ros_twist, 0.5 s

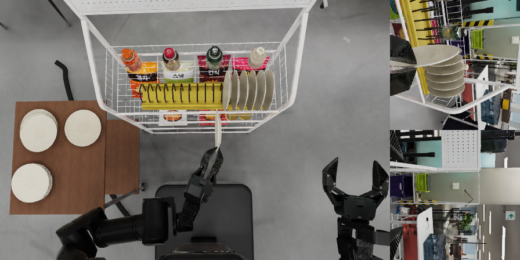R 319 -410 365, 100 -10 -1, -10 -100 0, 94. L 331 -49 193, 84 -39 -38, -38 -92 11, 4. Camera 313 -10 1097, 10 3 -99, -1 -100 -4

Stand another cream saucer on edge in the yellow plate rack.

right_twist: {linear: {x: 0.000, y: 0.000, z: 0.000}, angular: {x: 0.00, y: 0.00, z: 0.00}}
right_gripper: {position: 0.094}
left_twist: {linear: {x: 0.041, y: -0.001, z: -0.005}, angular: {x: -0.01, y: 0.00, z: -0.01}}
left_gripper: {position: 0.000}
